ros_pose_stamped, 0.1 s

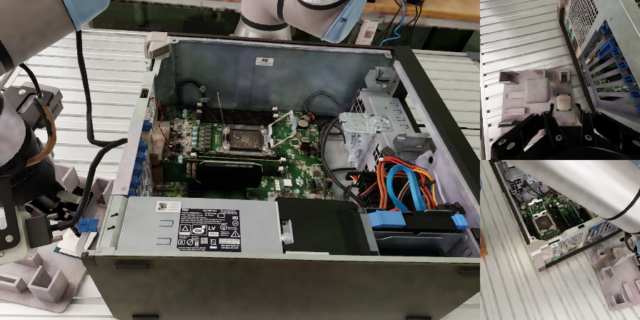R 545 -300 70, -16 6 -99, 26 96 2, 52. Camera 810 -105 492, -67 7 -73, 2 100 8
pose: {position: {x: 0.5446, y: -0.2996, z: 0.0695}, orientation: {x: -0.132, y: -0.988, z: -0.021, w: 0.083}}
gripper: {position: 0.0521}

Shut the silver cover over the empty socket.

pose: {position: {x: 0.5469, y: -0.3006, z: 0.0836}, orientation: {x: -0.132, y: -0.988, z: -0.021, w: 0.083}}
gripper: {position: 0.0516}
